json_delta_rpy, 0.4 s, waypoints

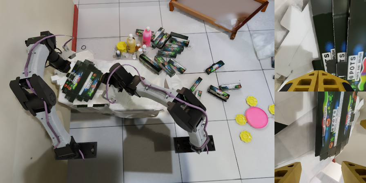R 340 138 79, 28 70 -66, 23 62 75, 50. L 437 372 59, -2 -4 -100, -51 -86 5, 0. Camera 33 -8 846, 31 -2 -95, -5 -100 0

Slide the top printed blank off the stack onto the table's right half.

{"right": {"position": {"x": -4.9, "y": 4.8, "z": -4.7}, "rotation": {"roll": 0.1, "pitch": 0.5, "yaw": 1.3}, "grip": 0.52}, "left": {"position": {"x": 0.0, "y": -0.1, "z": -3.7}, "rotation": {"roll": -0.2, "pitch": 0.5, "yaw": -0.1}}}
